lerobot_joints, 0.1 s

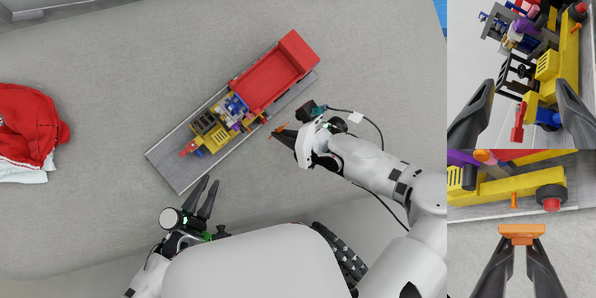R joints -53 -56 84 0 92 0 5, 295 -133 83, 50 59 -63, 43 -80 -41, 9. L joints -7 26 -51 0 45 22 -2, 220 21 93, 77 -63 -2, -32 -36 -88, 41. Camera 204 9 1023, 9 -3 -100, -22 -97 1
{"right_j1.pos": -52.6, "right_j2.pos": -56.2, "right_j3.pos": 83.8, "right_j4.pos": -0.3, "right_j5.pos": 92.4, "right_j6.pos": -0.1, "right_j7.pos": 5.3, "right_grip.pos": 21, "left_j1.pos": -7.1, "left_j2.pos": 25.6, "left_j3.pos": -50.8, "left_j4.pos": -0.2, "left_j5.pos": 45.0, "left_j6.pos": 22.3, "left_j7.pos": -2.1, "left_grip.pos": 99}

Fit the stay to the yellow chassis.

{"right_j1.pos": -52.7, "right_j2.pos": -56.5, "right_j3.pos": 84.0, "right_j4.pos": -0.4, "right_j5.pos": 92.0, "right_j6.pos": -0.2, "right_j7.pos": 5.3, "right_grip.pos": 0, "left_j1.pos": -7.1, "left_j2.pos": 25.6, "left_j3.pos": -50.8, "left_j4.pos": -0.2, "left_j5.pos": 45.0, "left_j6.pos": 22.3, "left_j7.pos": -2.1, "left_grip.pos": 99}
